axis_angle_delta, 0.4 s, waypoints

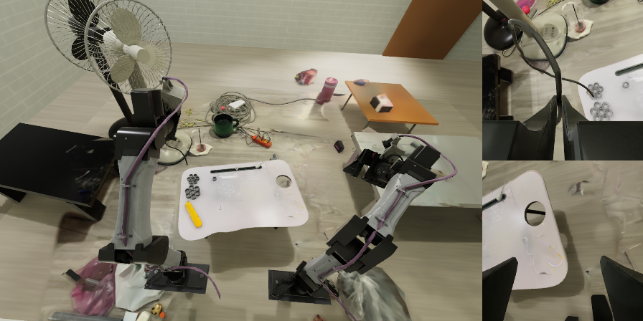R 337 -410 547, 78 19 -59, -6 -93 -37, 87. L 357 270 693, 90 11 -43, -3 -95 -31, 5. Camera -129 11 1126, 64 2 -77, 7 -100 3

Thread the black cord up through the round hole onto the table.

left position: 1.9 -7.0 -1.2; rotation: -0.75 -0.15 -0.65 11.2; gripper: 0.0
